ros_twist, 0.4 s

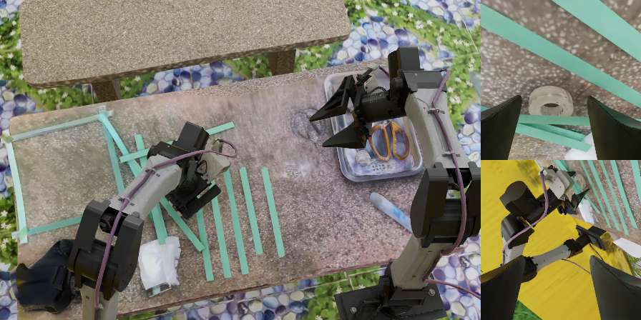R 345 -223 218, 24 82 -52, -52 -35 -78, 68. L 318 100 14, 5 -10 -99, -87 -50 0, 68. Camera -106 49 1212, 39 -8 -92, -21 -98 0

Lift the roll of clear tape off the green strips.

right_twist: {linear: {x: 0.001, y: -0.001, z: 0.000}, angular: {x: 0.00, y: -0.01, z: 0.00}}
right_gripper: {position: 0.069}
left_twist: {linear: {x: 0.001, y: 0.000, z: 0.018}, angular: {x: 0.00, y: 0.00, z: 0.00}}
left_gripper: {position: 0.068}
